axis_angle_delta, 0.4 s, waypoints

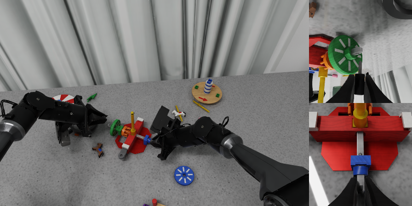R 383 -71 27, 32 60 -74, 88 -47 0, 8. L 455 98 82, 27 -68 -68, 96 28 10, 10. Camera 2 -30 654, 66 -7 -75, -10 -99 0

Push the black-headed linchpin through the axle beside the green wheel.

right position: 0.0 0.0 0.0; rotation: 0.58 -0.81 -0.07 0.1; gripper: 0.4
left position: 0.0 -1.2 0.4; rotation: -0.80 0.55 0.23 3.3; gripper: 0.0
